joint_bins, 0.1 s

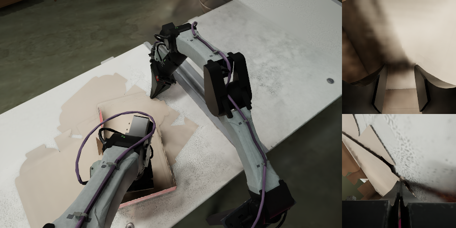R joints -7 156 137 -69 -42 11, 494 -176 16, 11 66 -74, -26 -70 -66, 0. L joints -42 113 74 -54 -9 -110, 256 -8 20, 7 15 -99, 93 -37 1, 43. Camera 99 -1 685, 39 -25 -89, -54 -84 0

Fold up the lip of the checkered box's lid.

128 126 125 131 128 129 0 128 128 128 128 128 127 127
